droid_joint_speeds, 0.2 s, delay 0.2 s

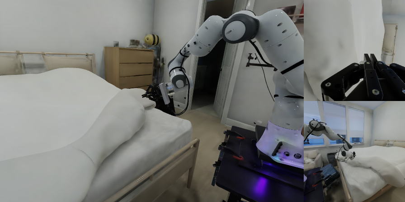R joints 20 40 -29 -109 138 132 -51, 766 -14 261, 86 35 -38, 36 13 93, 7. Camera 200 809 561, 49 -81 -32, -85 -53 6

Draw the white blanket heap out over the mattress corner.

[0.13, -0.02, -0.02, 0.10, -1.32, 0.41, 1.23, 0.73]
